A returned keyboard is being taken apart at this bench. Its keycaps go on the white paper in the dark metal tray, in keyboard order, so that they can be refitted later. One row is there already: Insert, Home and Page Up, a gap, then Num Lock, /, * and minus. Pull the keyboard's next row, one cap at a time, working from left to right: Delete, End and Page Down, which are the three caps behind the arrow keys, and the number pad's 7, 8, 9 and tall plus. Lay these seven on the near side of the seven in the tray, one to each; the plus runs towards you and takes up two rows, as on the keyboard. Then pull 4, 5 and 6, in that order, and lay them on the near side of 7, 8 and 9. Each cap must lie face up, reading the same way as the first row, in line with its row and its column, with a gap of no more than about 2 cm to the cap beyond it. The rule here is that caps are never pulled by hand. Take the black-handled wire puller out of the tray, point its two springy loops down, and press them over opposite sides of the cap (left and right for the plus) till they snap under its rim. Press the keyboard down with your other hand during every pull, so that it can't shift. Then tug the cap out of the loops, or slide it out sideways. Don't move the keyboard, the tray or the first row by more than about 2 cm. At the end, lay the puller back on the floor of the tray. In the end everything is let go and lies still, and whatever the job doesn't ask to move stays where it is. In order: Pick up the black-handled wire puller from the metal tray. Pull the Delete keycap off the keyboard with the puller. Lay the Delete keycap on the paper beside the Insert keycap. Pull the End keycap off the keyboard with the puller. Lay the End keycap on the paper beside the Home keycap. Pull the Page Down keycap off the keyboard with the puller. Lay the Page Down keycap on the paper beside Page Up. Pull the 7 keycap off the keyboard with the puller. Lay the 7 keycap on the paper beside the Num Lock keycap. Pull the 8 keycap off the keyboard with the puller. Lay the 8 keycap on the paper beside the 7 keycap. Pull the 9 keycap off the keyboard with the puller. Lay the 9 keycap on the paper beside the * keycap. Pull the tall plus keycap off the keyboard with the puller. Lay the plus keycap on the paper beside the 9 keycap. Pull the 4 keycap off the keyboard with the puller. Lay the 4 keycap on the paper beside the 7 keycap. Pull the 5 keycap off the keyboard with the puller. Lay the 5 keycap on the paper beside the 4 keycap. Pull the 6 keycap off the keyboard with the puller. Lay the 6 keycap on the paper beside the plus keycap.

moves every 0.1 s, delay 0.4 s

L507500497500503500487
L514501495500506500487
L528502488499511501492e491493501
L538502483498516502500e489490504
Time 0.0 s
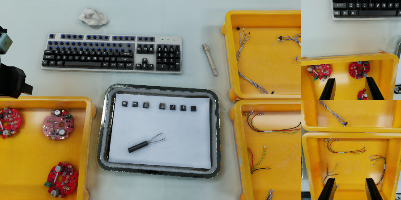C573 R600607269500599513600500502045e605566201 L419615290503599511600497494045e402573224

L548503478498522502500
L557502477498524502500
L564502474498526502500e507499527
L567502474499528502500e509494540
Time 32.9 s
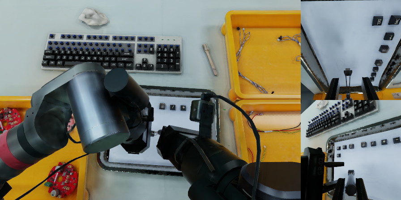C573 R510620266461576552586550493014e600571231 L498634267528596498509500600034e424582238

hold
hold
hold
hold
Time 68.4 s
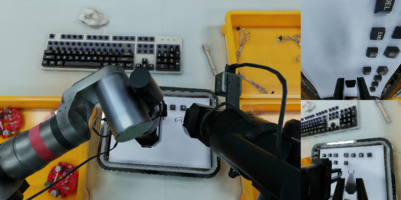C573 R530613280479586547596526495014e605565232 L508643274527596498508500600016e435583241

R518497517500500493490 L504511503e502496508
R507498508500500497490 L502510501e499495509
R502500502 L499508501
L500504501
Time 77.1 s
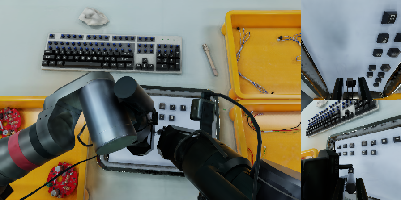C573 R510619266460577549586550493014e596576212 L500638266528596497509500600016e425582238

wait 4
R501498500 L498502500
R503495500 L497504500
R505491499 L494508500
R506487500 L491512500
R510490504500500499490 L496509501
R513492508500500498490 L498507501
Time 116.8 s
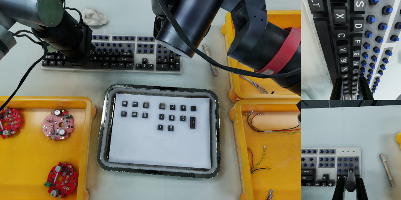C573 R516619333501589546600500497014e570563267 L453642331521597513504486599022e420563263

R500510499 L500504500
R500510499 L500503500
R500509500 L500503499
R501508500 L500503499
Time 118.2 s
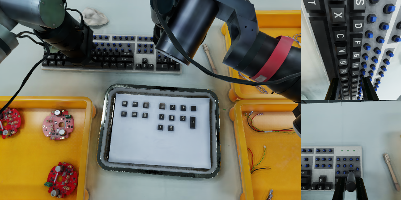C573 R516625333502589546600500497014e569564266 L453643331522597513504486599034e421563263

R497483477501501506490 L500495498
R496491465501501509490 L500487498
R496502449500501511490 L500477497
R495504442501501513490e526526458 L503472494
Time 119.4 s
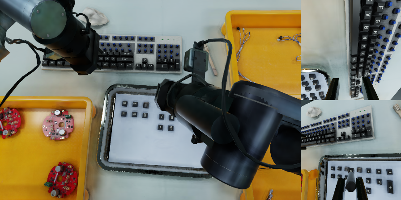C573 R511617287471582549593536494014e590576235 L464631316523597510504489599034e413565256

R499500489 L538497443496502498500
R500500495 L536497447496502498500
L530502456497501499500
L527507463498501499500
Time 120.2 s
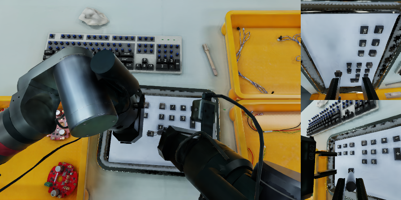C573 R510619266459577549586550493014e597575212 L495631270527596499507499600034e421579241

L502509500
L501503500
hold
hold
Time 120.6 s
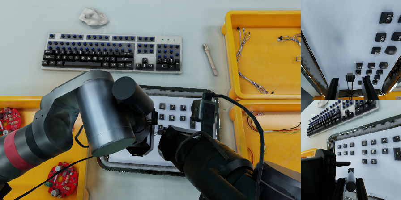C573 R510619266459577550586550493014e597575212 L500638266527596498508499600034e424581238

L500500500500500500466
L500500500500500500466
L500500500500500500480
L500500500500500500484
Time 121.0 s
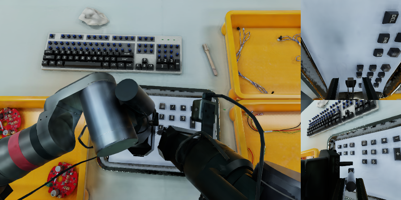C573 R510619266459577550586550493014e597575212 L500638266527596498508500600034e425582238

L500500500500500500485
L500500500500500500485
hold
hold
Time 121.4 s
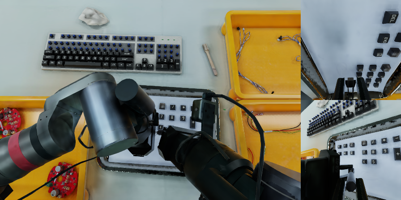C573 R510619266459577550586550493014e597575212 L500638266527596498508500600016e425582238

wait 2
R501498500 L499502500
R503495500 L497504500
R505491500 L494508501
R506487501 L491512501
R510490506500500498490 L496509501
R513492512500499497490 L499506501
R524492524500499492490 L512503502
R534493532500499488490 L525501504
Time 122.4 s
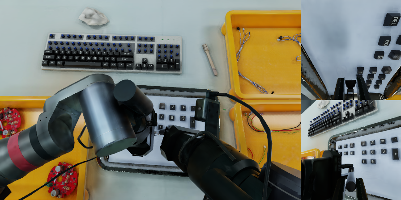C573 R512615265459577550586550493014e599574213 L499641266528596498508500600016e425582237

R543491535501499486490 L536499506
R550491532500499483490e516480523 L540500507
R552490531500498482490e515479521 L541500507500501501490
R552490532500498482490 L538501507
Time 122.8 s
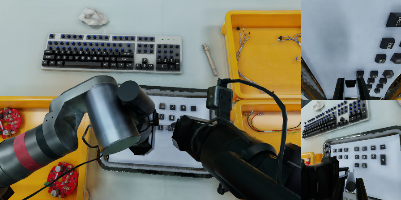C573 R521613273467582548591540493014e603570221 L503643267527596498508500600016e429582239

R548492532500499484490 L528504505
R542492531500500486490 L519508503
R530494522500500490490 L508511502e506495510
R518496514500500494490 L503511501e500495511
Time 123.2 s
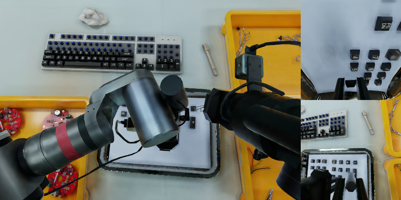C573 R543610286488588546599516496014e609561230 L520643270526596498509500600016e443583243

R508499506 L498509502
R503499503 L499506500
L499503500
Le499497505
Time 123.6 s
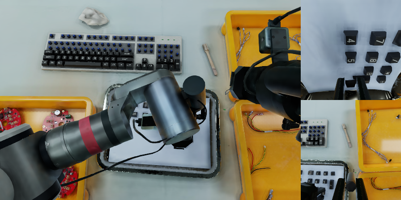C573 R555608295501589546600501497014e613555236 L525647271527596498509500600016e449582246

Le499497505
hold
hold
hold
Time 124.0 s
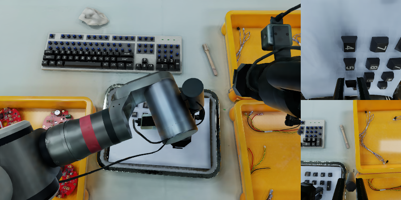C573 R556607295502589546600500496014e613554237 L525649271527596498508500600016e448581247

R500500502 L499500500500500501514
R500500503 L500500500500500501506
L500494500
L501487500e496494510
R495501497499503502490 L499479501e493492513
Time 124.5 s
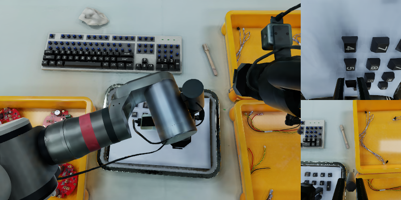C573 R556607296502589546600500496014e613554237 L524649271526597498509500600018e448581248

R491501495498506503490 L495475502
R483503489496512505490 L485479504
R476504484494517507490 L474483507
R467505479492521510490 L459488509
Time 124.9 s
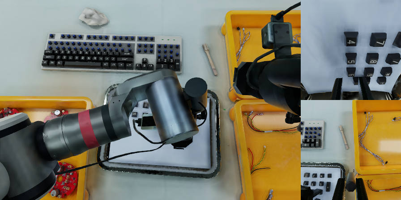C573 R556607296502589545600500495014e612555237 L524645271526597497508500600022e447580250

R463506476491525511490e468523515 L450490509
R459507473490529512490e471513521 L439491511
R458507472489530513490 L434489512
R456507471489531513490 L429488514
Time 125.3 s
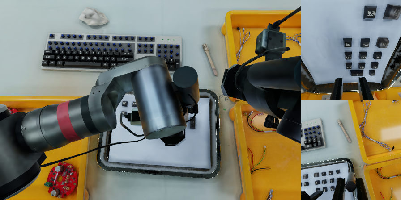C573 R547609289503593536595509469014e603563241 L514636273526596498509500600022e436577252

R456508471488531513490e476505517 L427488514e446480478
R456509471489530513490 L426488514e451477474
R458510471489531513490 L426488513
R461515472489529512490e480519484 L429488513
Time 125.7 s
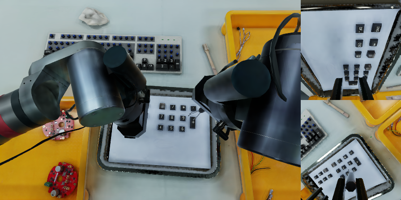C573 R532612279499598522571516431014e592569247 L491632277526597497509500600022e417572249

R464519475489527511490e486514484 L433489512
R470523479491521509490 L442491511
R475525481493518508490 L449492510e483481485
R484524486495512505490 L463494506e490489488
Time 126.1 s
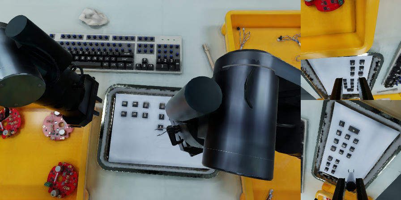C573 R512616266485599508522511403014e581576246 L458626283526596498510500600022e396560240

R491523490496507503490e502502493 L473496504
R496518495498504501490e505498500 L486498502
R501514498 L495499501
R500508500
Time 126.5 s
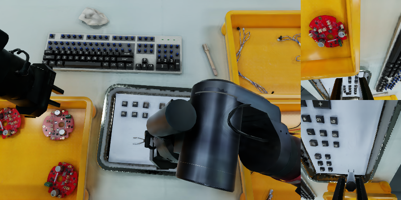C573 R502625260476597503496503400013e577581239 L439622287526597498509499600022e387551235

R501504499
R501502498
R501501499
hold
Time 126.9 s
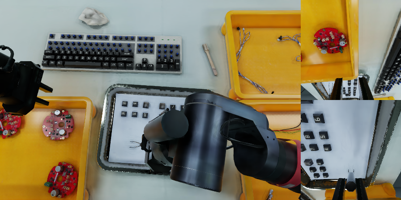C573 R501631258474597502491500400013e578581237 L434622287525597498509500600022e386549233

hold
R502503499500500500508
R503505499
R506508498
R508510498
R510513498
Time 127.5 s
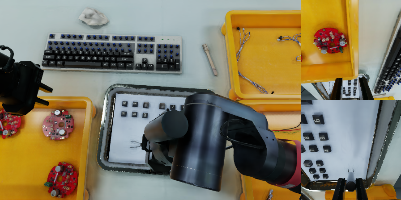C573 R501632258474596502491500400014e578581237 L434622287525597498509500600022e386549233

R510514498
R509514498
R509513498
R508513499
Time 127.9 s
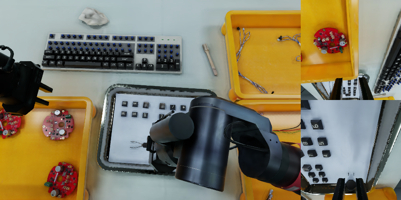C573 R503636258474596502491500400014e581581235 L434622287525597498509500600022e386549233

R507513499
R506514498
R505514498
R504512498
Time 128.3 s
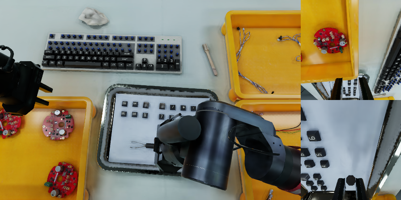C573 R506640258473596502491500400014e584580233 L434622287525597498509500600022e386549233

R503510499
R502507499
R502504499
R501502499
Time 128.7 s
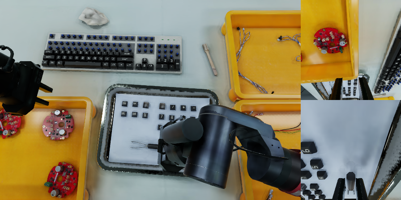C573 R508646257474596502491500400014e585580232 L434622287525597498509500600022e386549233

hold
hold
hold
R501501499500500500516
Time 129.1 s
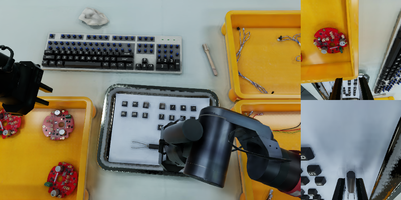C573 R509648257474596502491500400014e585580231 L434622287525597498509500600022e386549233

R501501499500500500516
R500500500500500500509
hold
hold
hold
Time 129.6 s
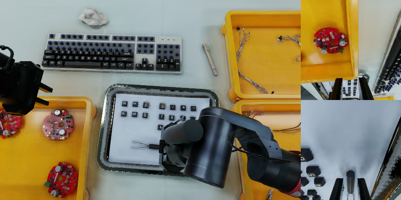C573 R509648257474597502491500400024e585580231 L434622287525597498509500600022e386549233

R500497500
R500495500
R499484501
R499473502
R503465503
R509462503
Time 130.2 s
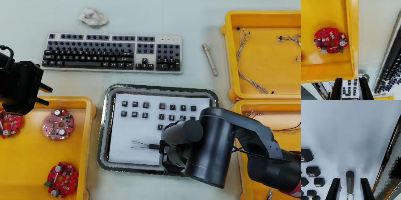C573 R509648257474597502492500400029e585580231 L434622287525597498509500600022e386549233

R524467505
R537472507e531484493
R552481508e541476483
R559487509
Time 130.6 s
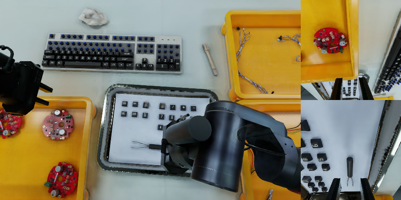C573 R511635257474597501492499400029e590577232 L434622287525597498509500600022e386549233

R566489509
R568489509
R566489509e536451475
R563490509e527454476
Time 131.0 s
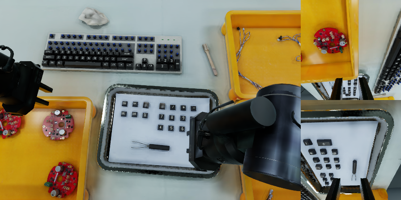C573 R530626260474596502492500400029e604567228 L434622287525597498509500600022e386549233

R553492507
R545494506
R528496503
R514498501
